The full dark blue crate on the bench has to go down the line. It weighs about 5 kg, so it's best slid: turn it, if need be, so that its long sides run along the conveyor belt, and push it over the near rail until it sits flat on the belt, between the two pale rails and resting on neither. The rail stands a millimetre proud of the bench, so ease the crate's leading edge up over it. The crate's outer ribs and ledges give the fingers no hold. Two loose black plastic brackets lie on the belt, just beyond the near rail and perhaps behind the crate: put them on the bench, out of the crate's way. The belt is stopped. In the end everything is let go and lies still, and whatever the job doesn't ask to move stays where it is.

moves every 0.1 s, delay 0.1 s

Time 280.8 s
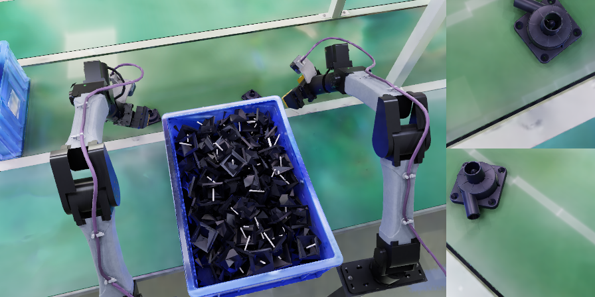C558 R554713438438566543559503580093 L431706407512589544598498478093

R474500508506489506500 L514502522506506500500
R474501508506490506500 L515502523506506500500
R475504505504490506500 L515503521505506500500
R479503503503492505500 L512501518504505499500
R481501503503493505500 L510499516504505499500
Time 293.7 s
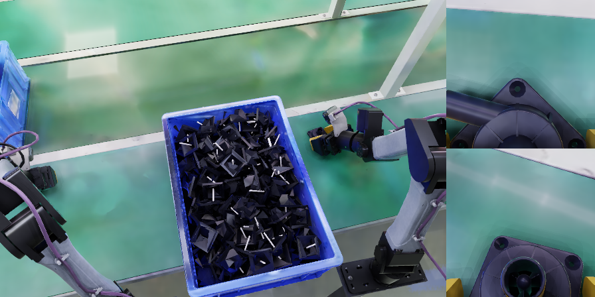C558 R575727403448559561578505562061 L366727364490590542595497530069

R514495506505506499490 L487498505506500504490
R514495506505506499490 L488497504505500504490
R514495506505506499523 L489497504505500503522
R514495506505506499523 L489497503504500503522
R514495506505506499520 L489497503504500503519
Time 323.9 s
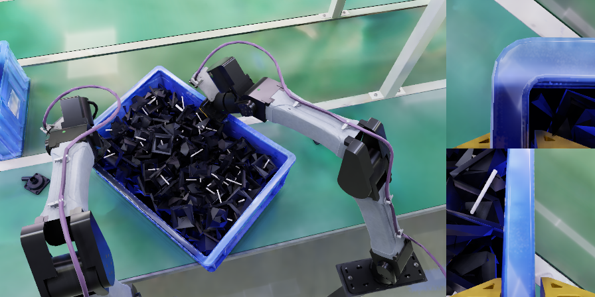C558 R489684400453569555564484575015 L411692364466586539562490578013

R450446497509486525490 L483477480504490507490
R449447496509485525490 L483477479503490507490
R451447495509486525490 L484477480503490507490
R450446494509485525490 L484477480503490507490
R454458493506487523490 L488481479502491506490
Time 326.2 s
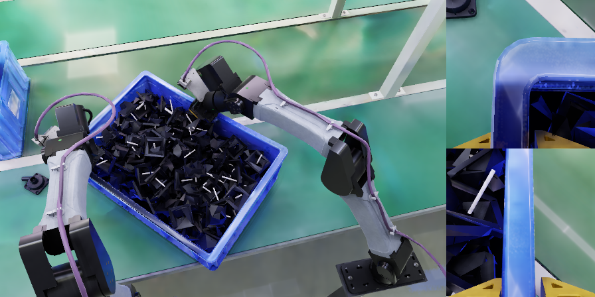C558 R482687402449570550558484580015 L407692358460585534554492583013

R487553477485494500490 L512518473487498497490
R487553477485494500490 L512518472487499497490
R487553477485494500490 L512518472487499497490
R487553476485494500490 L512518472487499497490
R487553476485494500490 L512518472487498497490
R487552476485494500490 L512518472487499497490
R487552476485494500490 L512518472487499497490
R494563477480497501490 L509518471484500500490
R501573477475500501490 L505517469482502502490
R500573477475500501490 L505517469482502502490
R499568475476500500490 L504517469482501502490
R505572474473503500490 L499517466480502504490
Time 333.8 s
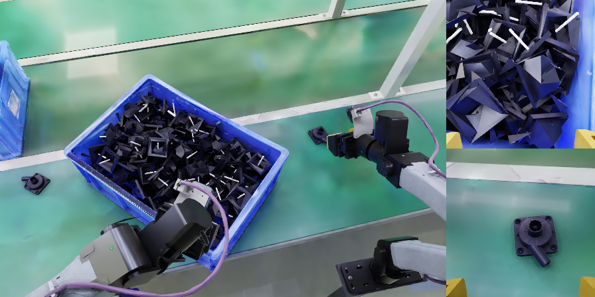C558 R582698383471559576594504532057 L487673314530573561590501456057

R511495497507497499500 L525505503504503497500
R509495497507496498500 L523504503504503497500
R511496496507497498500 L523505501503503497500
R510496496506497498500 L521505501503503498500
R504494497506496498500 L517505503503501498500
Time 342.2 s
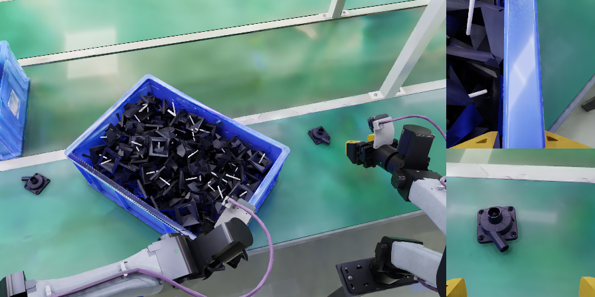C558 R594700380473551582595501530057 L508693317540569560583501444016

L515471515504493485490
L515471515504493485490
L515471515504493485490
L515471515504493485490
L515466512505496485490
L516462509506498486490
L519453512508497482490
L522443515510496478490
L522443515510496478490
L521443515511496478490
L521443515511496478490
L521444516511496478490
L521444516512496478490
L520444516512496478490
L520444516512496479490
L520444516512496479490
L520444516512496479490
L520444516512496479490
L519445516512496479490
L519446516512496479490
L518450515512497481490
L517453514511497482490
L517455514511497482490
L516458513510497483490
L516461512510497484490
L515462512509497485490
L515463512509497485490
L514465512509497486490
L514465511509498486490
L514465511509498486490
L514465511509498486490
L514465511509498486490
L514465511509498486490
L514465511509498486490
L514466511509498486490
L514466511509498486490
L515469512508498487490
L515471512508498488490
L516474513507498489490
L517476514507498489490
L519482517505496491490
L521488520504495494490
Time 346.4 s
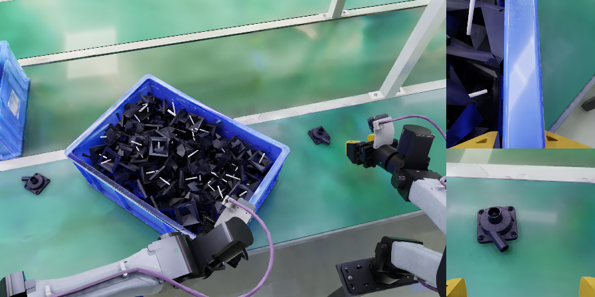C558 R594700380473551582595501530057 L508692317539570560583501444016

L525487525505494494490
L526489527505493493490
L527489531506492493490
L529489535506491493490
L531489540507489493490
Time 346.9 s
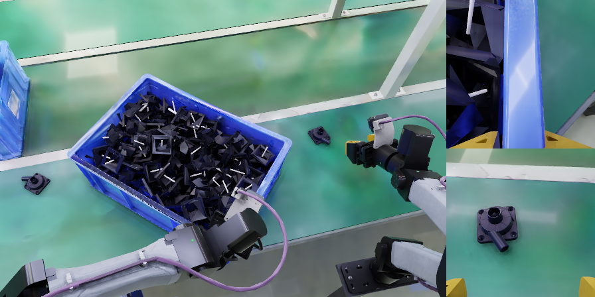C558 R594700380473551582595501530057 L513691321535571561586501449016

L532489543508489493490
L530489545508488493490
L529488547509488493490
L528488550509487493490
L526488552509487493490
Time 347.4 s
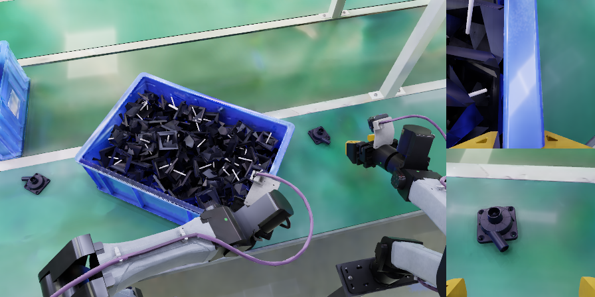C558 R594700380473551582595501530057 L522692331528572564592501460016

L525487554509487493490
L523488553509487494490
L521489555509486494490
L520490556508486495490
L519491556508486496490
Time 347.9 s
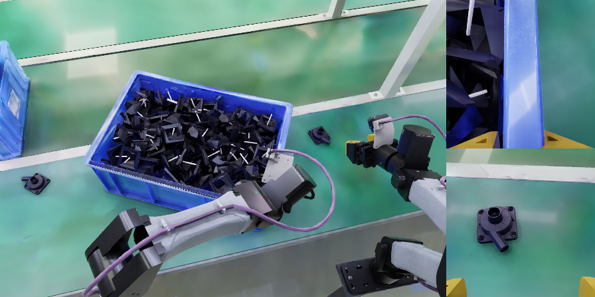C558 R594700380473551582595501530057 L531692347518571568596501474016

L517492556508486496490
L514493555507486497490
L512494554507487497490
L510495554506487498490
L508496553506487499490
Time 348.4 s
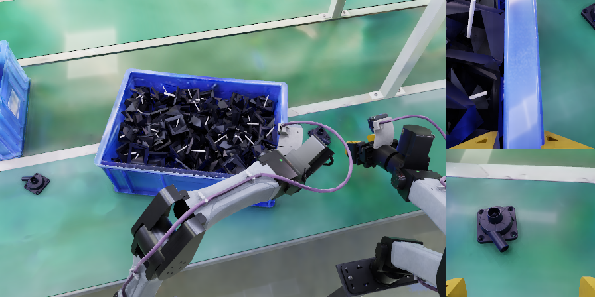C558 R594700380473551582595501530057 L538691365507570571599501489016

L506498551505487499490
L503498547505488499490
L500499534505491500490
L498504527503493501490
L497508524501494502490
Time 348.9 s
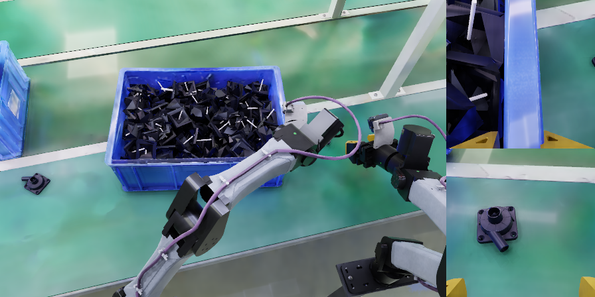C558 R594700380473551582595501530057 L542691380498569572600501502016

L497508521501495502490
L496513516500496503490
L495517511498497504490
L494517509498497504490
L494521507497498504490
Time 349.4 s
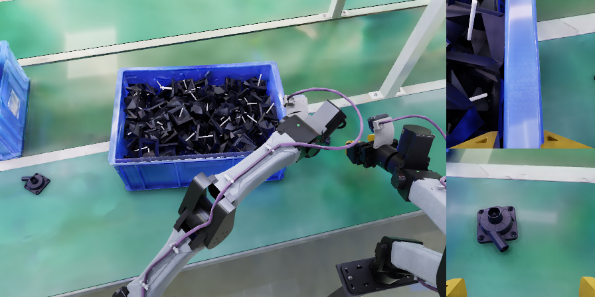C558 R594700380473551582595501530057 L543691385494569572600501507016

L494523504496499505490
L494525504496499505490
L493528502495499506490
L493530500494500506490
L493533498493500507490
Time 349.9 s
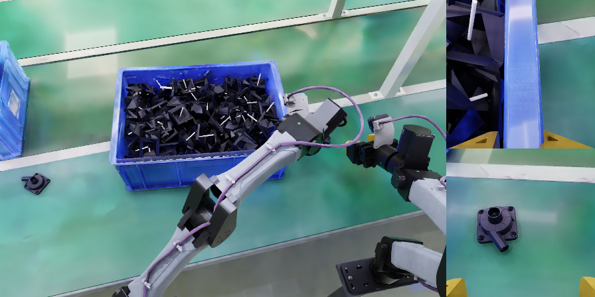C558 R594700380473551582595501530057 L543691386494569572600501508016

L493533498493500507490
L493532499493500507490
L493533498493500507490
L493533498493500507490
L492533498493500507490
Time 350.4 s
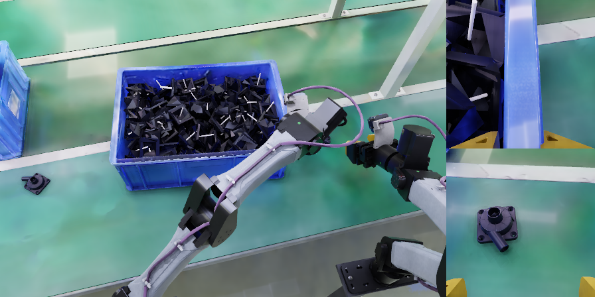C558 R594700380473551582595501530057 L543691386494569572600501508016

L493533498493500507490
L493532498493500507490
L493531497493500507490
L493530497493500506490
L493530497494500506490
L496517498497500503540
L498504499500500501540
L496508495497501502533
L493528483487504508505
L487536471481506514500
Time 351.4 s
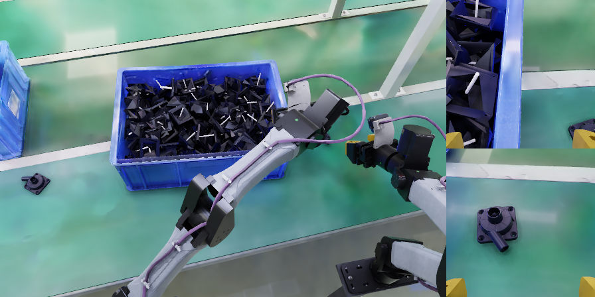C558 R594700380473551582595501530057 L545678393497555584598487513056

L481538464477508517500
L481543463476508518500
R491501494501500500460 L479543457476508519500
R482502488502501500460 L479549452475508520500
R484502488502501500461 L484564456474509522500
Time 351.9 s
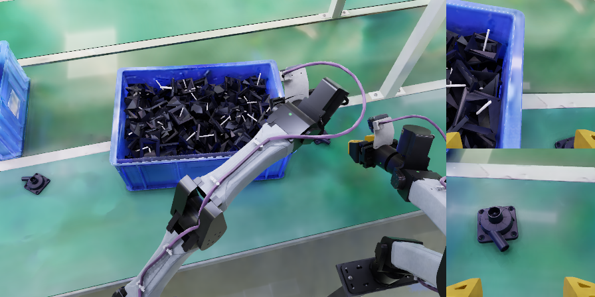C558 R593701380473551582595501531029 L541665390498549587597481513057

R492500494502502500481 L490570463474509521500
R502498500501503500494 L495574469474509520500
R503500501 L498578471473509520500
R502500500 L498579470473509520500
L498578470473509520500
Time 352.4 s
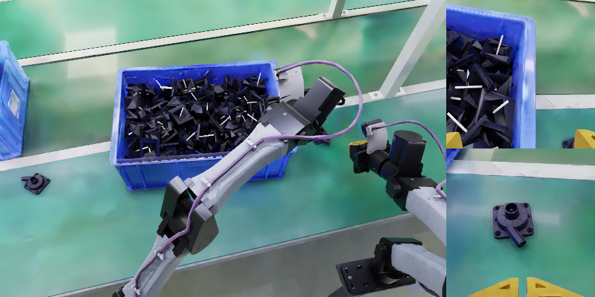C558 R589701377473550582595501531000 L538662388496549587597482514057

L498577471473509520500
L497568472475509518500
R489501493502502501500 L485556465479507516500
R477502486504502501500 L472545458484505515500
R469503481505503501500 L464521454491504511500
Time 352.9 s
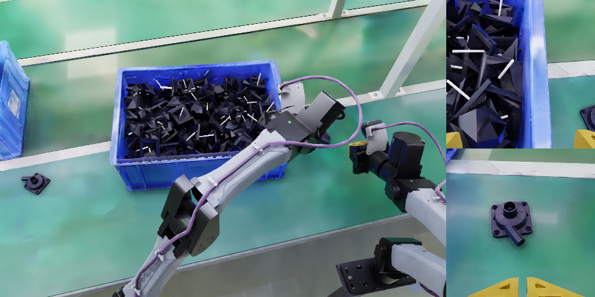C558 R587702376474550583595501530000 L537678382494560580599496511057

R471501482505505501500 L463485459502503502460
R474501485505508502500 L460478462505502501460
R477501486505510502500 L461485468507500501461
R477502487506511502500 L460494472508499503482
R478500489506513502500 L459500474508499503495
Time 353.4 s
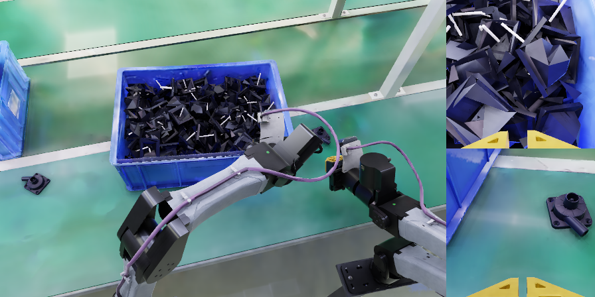C558 R571704367470546584594500533000 L524681367494560580600500508003

R479499491507513502500 L458500476508499503500
R479499493507514502500 L458499479509499503500
R478501494507514502500 L458500481510499503500
R478499494507513503500 L458503482510499503500
R475494496509513504500 L458507484510499503500
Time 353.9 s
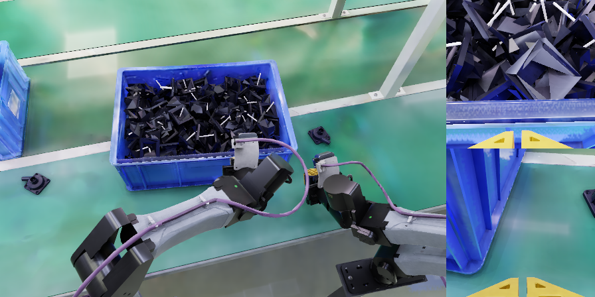C558 R557709359475543587596497529000 L509686358493551586600500508000

R470488498510513506500 L458509487510499503500
R465486499510512506500 L458510489509499503500
R464486500510512507500 L459511492509499502500
R465490500509511506500 L458512496510498502500
R466494499508510504500 L458513497510498502500
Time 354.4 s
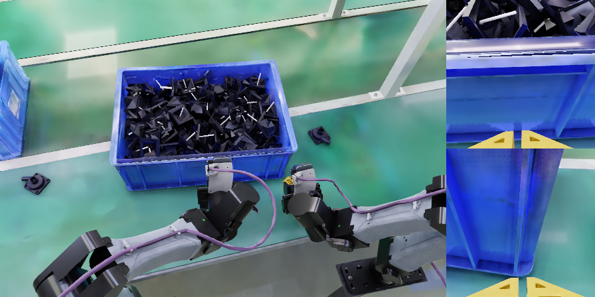C558 R543710356481535592598497522000 L495694351494541591600500506000

R465496499507509503500 L460515500509499502500
R463497500507509502500 L462515502509499502500
R464499500506509501500 L465515504509501501500
R467502505506508499500 L471516509509503500500
R473504509505507497500 L477517513507504500500
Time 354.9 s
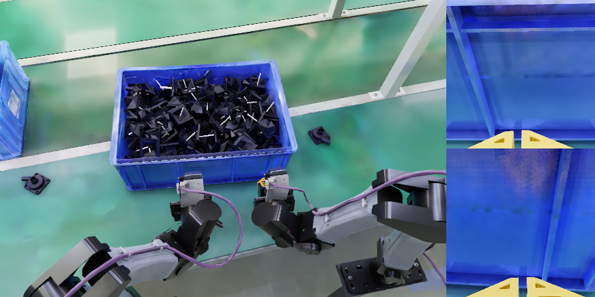C558 R528709355485528595599501516000 L479703350489532594599502511000

R479506511504506495500 L484514515506505500500
R482504510503505496500 L491507515506506499500
R487502508503504496500 L497502511505506499500
R493502510502503496500 L500500512503506500500
R498503512502503495500 L502500512501505500500
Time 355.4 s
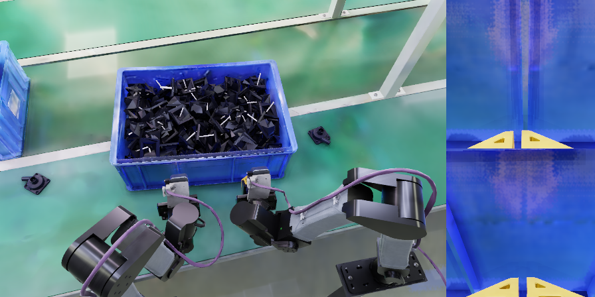C558 R517710358488524596599503512000 L470709355489524596599501512000

R499503515502503495500 L501503513498504501500
R498504515501502494500 L503505513497504502500
R497504514501501494500 L504504514497504501500
R496504513500500494500 L504505515497504502500
R495505512500499494500 L503506514497503502500
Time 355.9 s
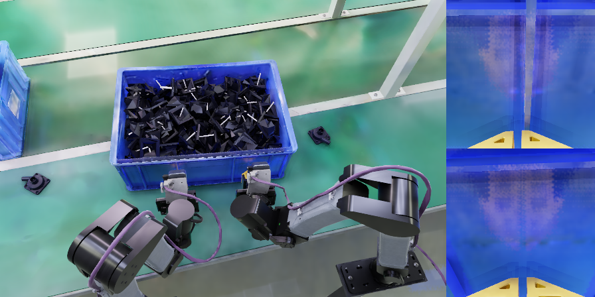C558 R518709362491523597600503509000 L469708358490522597599500510000

R494506512499499494500 L503506513497503502500
R494505512499500495500 L503505512497503501500
R495505511499500496500 L503504512497502501500
R495505511499500496500 L503503512497502501500
R495505511499500496500 L503503512497502501500
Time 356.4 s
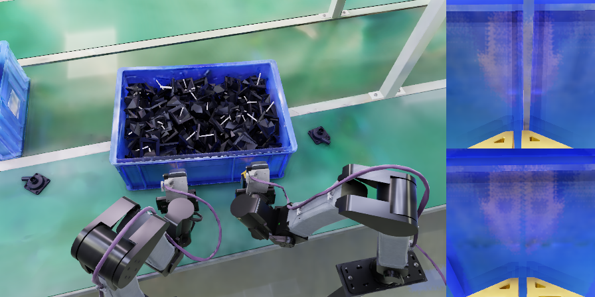C558 R518709362491522597600502509000 L469709358490522597599500510000

R495505511499500496500 L503503512497502501500
R495505511499500496500 L503503512497502501500
R495505511499500496500 L503503511497502501500
R495505511499500496500 L503503511497502501500
R496504515499500497500 L501501514498501501500
R496503519500501497500 L500499518499501500500
R496501524 L499497522500500500500
R496500527 L499495524500499500500
R496500529500502498500 L498494525501499499500
R496500528 L497494525501499499500
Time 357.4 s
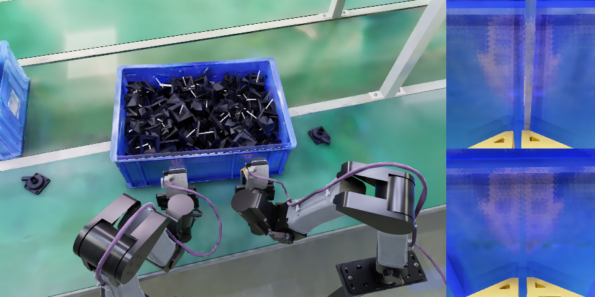C558 R518709366491522597600502509000 L469708361490521597599500511000

R496502526 L496496526
R495504525500499497500 L496498525500498500500
R495506526500499497500 L496499525
R496507528500499496500 L496500524
R496508530499499496500 L496501525499499501500
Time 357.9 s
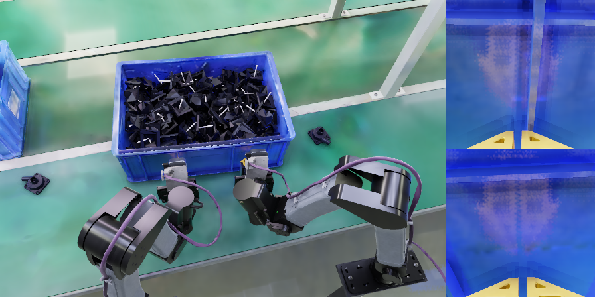C558 R518708372491521597600503508000 L468707366488519597599498513000

R496508526499498495500 L496502523
R495509526499498495500 L495504523497499502500
R495510524499498495500 L495505522497499502500
R495510525499497495500 L495506521496499502500
R496511526498497494500 L495509520495499502500
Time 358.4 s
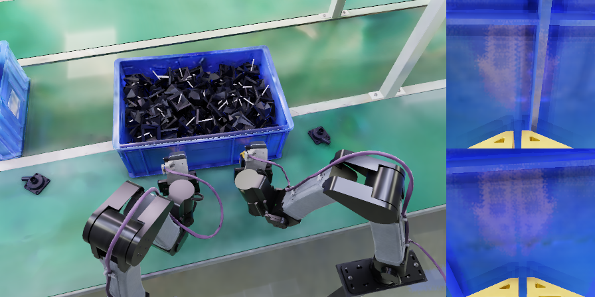C558 R518709378491520598600504508000 L468707371487517598599497514000

R496512525498497494500 L495512521494500503500
R495513525498497494500 L494514520493499503500
R495513525498497494500 L493514521493499503500
R494513526498497494500 L492515521492499503500
R494512526498496495500 L492516521492499503500
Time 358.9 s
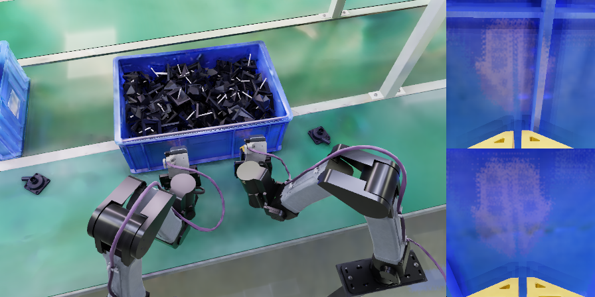C558 R518710384491520598600502509000 L469707375486516598599497515000

R494512525498496495500 L491517522492499503500
R494512525498496495500 L490519524491499503500
R493512524498496495500 L489519523491498504500
R493512524498496495500 L488519522491498504500
R494512525498496495500 L487519521491498504500
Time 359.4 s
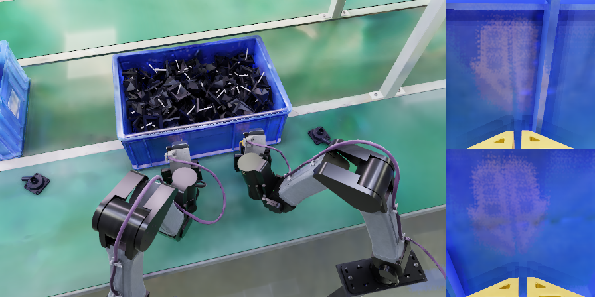C558 R518712389490521597600501510000 L470708379486516598599497515000

R495512527498496495500 L488518521491498503500
R496511524498497496500 L489518519491498503500
R496511526498497496500 L489517519491498503500
R497511527499497496500 L488517520491498503500
R497511530499497496500 L488517522491498503500
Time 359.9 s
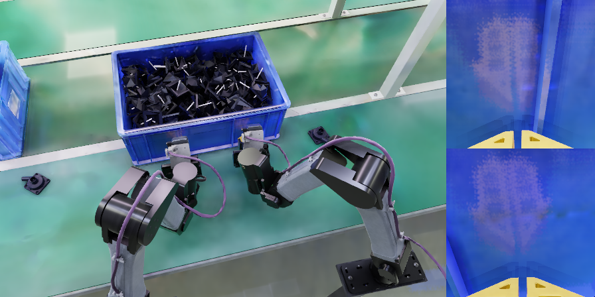C558 R517713394488522597599500512000 L469709384484517597599497516000

R497510530499497496500 L488518522491499503500
R497509529499497496500 L487517523491499503500
R498507529499498497500 L487517524492499503500
R499507530499498497500 L488516525492499503500
R501507529499499497500 L489516524492499502500
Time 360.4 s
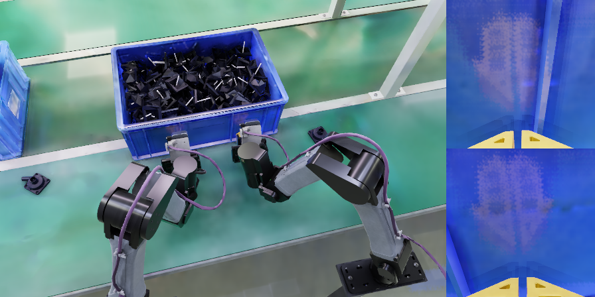C558 R516714399487522597599500514000 L468710388483517597598498518000

R501506528499499497500 L488515523492499502500
R500506528499499497500 L488514523492499502500
R500505530499499497500 L484515527492498502500
R500505531500499497500 L486515529492499502500
R501505531500498497500 L487514524492499502500
